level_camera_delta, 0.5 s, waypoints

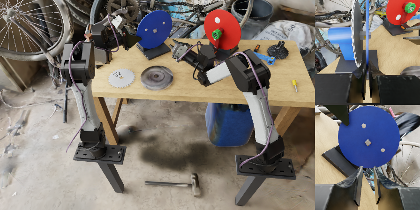R 30 664 891, -76 -25 59, 54 -76 37, 22. L -132 656 941, 86 -5 51, 51 3 -86, 4. Camera 1332, -5 78 62, 100 6 0

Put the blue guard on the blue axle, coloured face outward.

R500500500500500500499 L492503511500502495496
